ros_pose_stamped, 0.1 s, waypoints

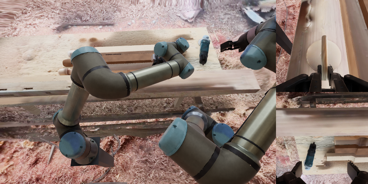R 371 -432 423, 46 1 -89, 2 100 2, 88. L 445 -58 139, 0 52 -86, 100 -1 -1, 14. Camera -162 43 1017, 48 -1 -88, -5 -100 -2
right_pose: {position: {x: 0.3705, y: -0.4323, z: 0.4227}, orientation: {x: 0.015, y: 0.971, z: 0.007, w: 0.237}}
right_gripper: {position: 0.0876}
left_pose: {position: {x: 0.4452, y: -0.0577, z: 0.1390}, orientation: {x: -0.687, y: -0.676, z: -0.187, w: 0.191}}
left_gripper: {position: 0.0145}

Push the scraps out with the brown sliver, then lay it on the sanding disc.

left_pose: {position: {x: 0.4446, y: -0.0513, z: 0.1303}, orientation: {x: -0.688, y: -0.674, z: -0.189, w: 0.192}}
left_gripper: {position: 0.0000}
